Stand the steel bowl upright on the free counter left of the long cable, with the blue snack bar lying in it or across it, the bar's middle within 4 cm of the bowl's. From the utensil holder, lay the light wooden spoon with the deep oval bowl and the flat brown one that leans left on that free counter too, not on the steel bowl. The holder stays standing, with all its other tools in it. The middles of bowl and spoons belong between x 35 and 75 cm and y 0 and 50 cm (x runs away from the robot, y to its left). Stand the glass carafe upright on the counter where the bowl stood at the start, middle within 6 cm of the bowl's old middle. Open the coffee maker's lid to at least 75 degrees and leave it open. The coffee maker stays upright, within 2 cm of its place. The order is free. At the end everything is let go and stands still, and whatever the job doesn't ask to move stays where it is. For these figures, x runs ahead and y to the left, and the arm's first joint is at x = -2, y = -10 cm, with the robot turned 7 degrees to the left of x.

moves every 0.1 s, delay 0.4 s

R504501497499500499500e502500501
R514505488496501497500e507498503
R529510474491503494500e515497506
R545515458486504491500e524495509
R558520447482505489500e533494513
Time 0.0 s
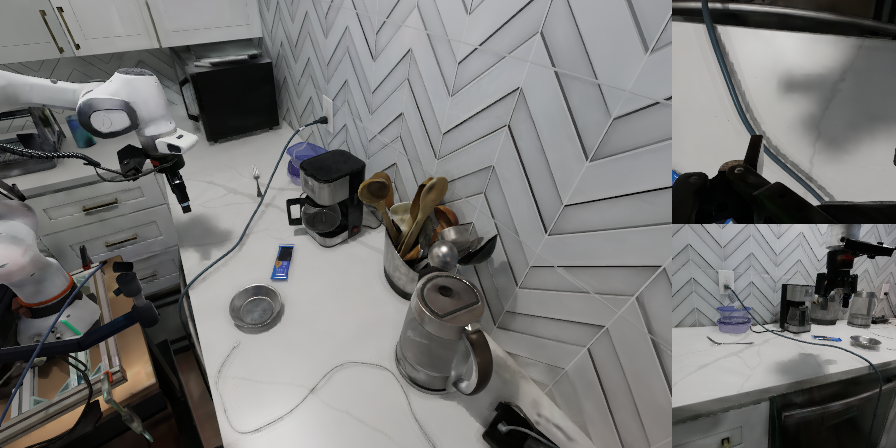C541 R395643434502600495447505585083e287557385

R567522440479505487500e540494516
R571522438478503486500e544495519
R572521439477501486500e547496520
R569518443478499486500e547498520
R563517449480498487500e545500518
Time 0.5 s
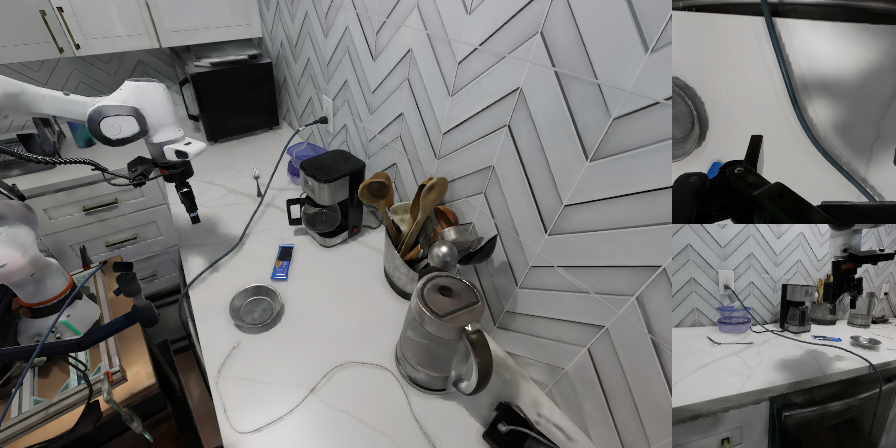C541 R407646421510598481451521584083e292556387

R555514458483497489500e540502516
R544511467487497492500e533502514
R532506479491497494500e524502510
R522501488495498496500e515502507
R514498494497499497500
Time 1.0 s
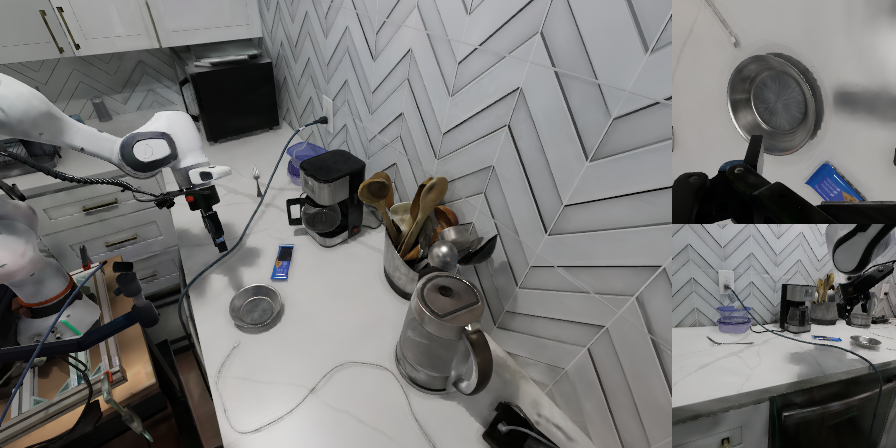C541 R429655399526586456456552573083e305555392

R510496496499500497500
R508495497499500497500
R508496497
R507496497
R506497497
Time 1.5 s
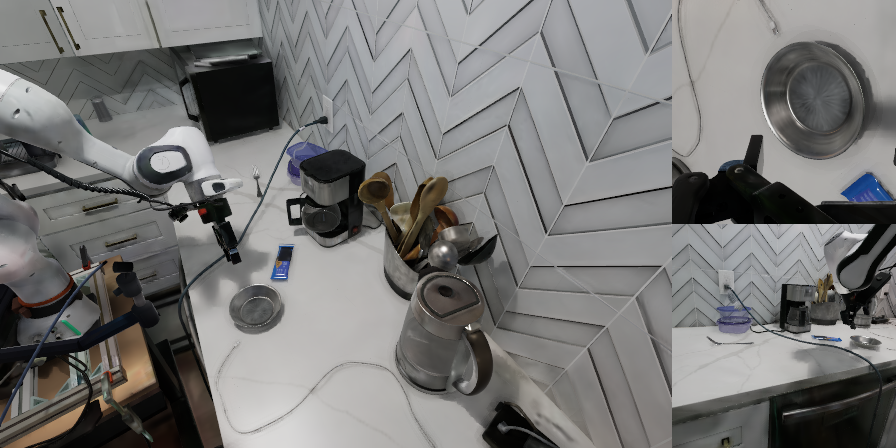C541 R437658393531580449456560567083e313555395

R504499498
R502500500
hold
hold
hold
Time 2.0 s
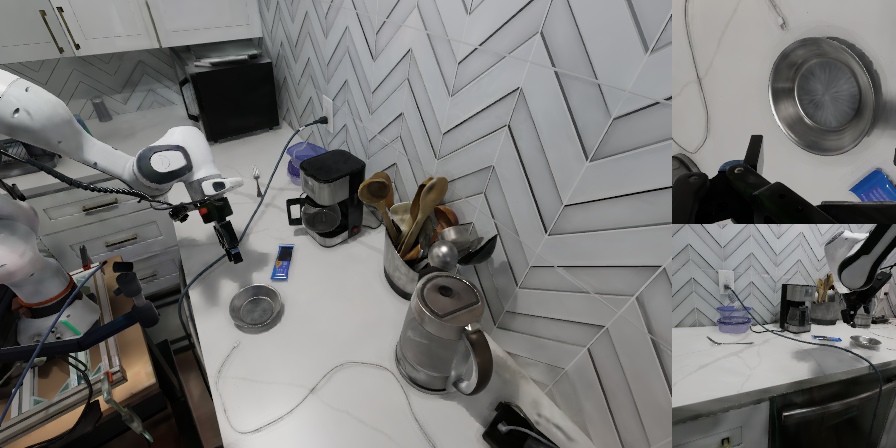C541 R439657392533579448457561566083e313555395

hold
hold
hold
R499509501500500500486
R498518502500500500486
